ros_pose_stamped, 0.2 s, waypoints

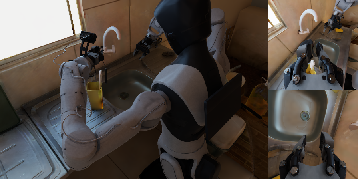R 468 -144 307, 22 53 -82, 89 23 39, 38. L 408 172 497, 51 -85 -15, -86 -51 -5, 9. Camera -349 637 1000, 56 -51 -65, -68 -74 0
right_pose: {position: {x: 0.4683, y: -0.1445, z: 0.3070}, orientation: {x: -0.543, y: -0.783, z: -0.296, w: 0.066}}
right_gripper: {position: 0.0381}
left_pose: {position: {x: 0.4076, y: 0.1724, z: 0.4972}, orientation: {x: 0.651, y: -0.388, z: 0.576, w: 0.307}}
left_gripper: {position: 0.0088}

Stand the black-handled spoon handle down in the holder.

right_pose: {position: {x: 0.4961, y: -0.1942, z: 0.2881}, orientation: {x: -0.442, y: -0.868, z: -0.225, w: 0.035}}
right_gripper: {position: 0.0385}
left_pose: {position: {x: 0.4108, y: 0.2117, z: 0.5144}, orientation: {x: 0.612, y: -0.421, z: 0.626, w: 0.236}}
left_gripper: {position: 0.0000}
